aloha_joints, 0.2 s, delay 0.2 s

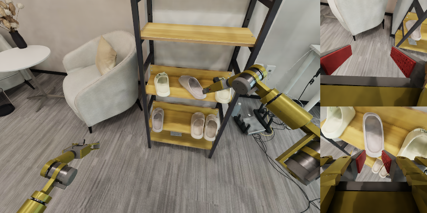R joints -45 79 -133 79 21 -68 -157, 755 -284 785, 63 20 -75, 31 -95 1, 37. L joints -79 -91 106 -100 20 44 -23, 565 410 538, 74 -1 -67, 0 -100 1, 83. Torso joints 80. Base. Camera 61 -1 1341, 71 -1 -70, -1 -100 0
[-1.378, -1.580, 1.853, -1.742, 0.348, 0.765, -0.404, 1.00, -0.788, 1.385, -2.321, 1.372, 0.360, -1.184, -2.741, 0.45, 0.080, 0.000, 0.000, 0.000]

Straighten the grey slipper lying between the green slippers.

[-1.378, -1.580, 1.853, -1.742, 0.348, 0.765, -0.404, 1.00, -0.788, 1.385, -2.321, 1.372, 0.360, -1.184, -2.740, 0.46, 0.080, 0.020, -0.001, 0.026]
